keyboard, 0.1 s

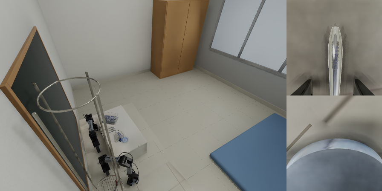R -154 1930 702, -1 100 0, -27 -1 -96, 98. L -816 1929 1517, 29 96 4, -19 1 98, 38. Camera 1944, 0 61 79, 100 0 0

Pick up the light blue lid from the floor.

R> x6 L> w1 x5
